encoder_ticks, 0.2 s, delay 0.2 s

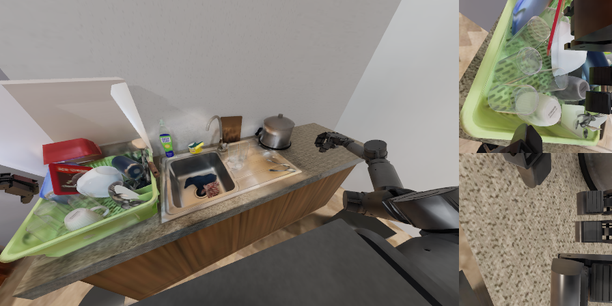R joints -66 52 -59 64 76 -32 128, 547 -819 121, 23 27 -94, -70 71 3, 39, tips -59 -67 136, -68 -113 134, -44 -130 133, -6 -90 64. L joints -138 -5 -49 63 -1 82 94, 437 532 253, 3 -27 -96, 83 -53 18, 68, tips -58 74 135, -70 147 128, -49 176 130, -11 105 32. Torso joints 64. Base. Head -18 36. Camera 51 -15 600, 77 -25 -58, -31 -95 0
1292,2645,1377,2772,2908,1687,3509,39,-59,-67,136,-68,-113,134,-44,-130,133,-6,-90,64,475,1988,1489,2761,2041,2977,3121,68,-58,74,135,-70,147,128,-49,176,130,-11,105,32,64,0,0,2048,1844,2456

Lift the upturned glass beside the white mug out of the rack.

1292,2645,1377,2772,2908,1687,3509,41,-59,-67,136,-68,-113,134,-44,-130,133,-6,-90,64,475,1988,1489,2761,2041,2977,3121,68,-58,74,135,-70,146,128,-49,176,130,-11,105,32,64,1,-4,2044,1844,2456
